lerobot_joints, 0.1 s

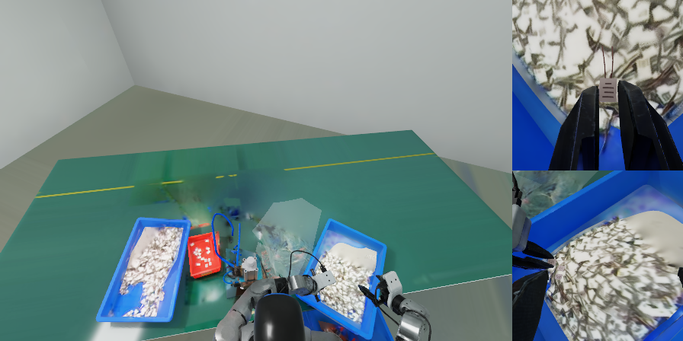R joints 29 -66 -57 1 40 41 71, 205 -366 217, 72 37 -59, 39 -92 -9, 82. L joints -75 -16 -69 38 -60 47 11, 236 -233 63, 25 -62 -74, -95 -32 -6, 9. Camera -49 69 1094, 67 -1 -74, 1 -100 2
{"right_j1.pos": 28.8, "right_j2.pos": -65.7, "right_j3.pos": -56.5, "right_j4.pos": 1.4, "right_j5.pos": 40.3, "right_j6.pos": 40.7, "right_j7.pos": 71.0, "right_grip.pos": 100, "left_j1.pos": -75.0, "left_j2.pos": -16.0, "left_j3.pos": -68.8, "left_j4.pos": 37.6, "left_j5.pos": -60.3, "left_j6.pos": 47.2, "left_j7.pos": 11.0, "left_grip.pos": 11}

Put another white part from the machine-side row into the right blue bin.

{"right_j1.pos": 28.8, "right_j2.pos": -65.7, "right_j3.pos": -56.5, "right_j4.pos": 1.4, "right_j5.pos": 40.3, "right_j6.pos": 40.7, "right_j7.pos": 71.0, "right_grip.pos": 100, "left_j1.pos": -76.5, "left_j2.pos": -17.2, "left_j3.pos": -69.7, "left_j4.pos": 41.2, "left_j5.pos": -58.8, "left_j6.pos": 45.0, "left_j7.pos": 7.8, "left_grip.pos": 0}
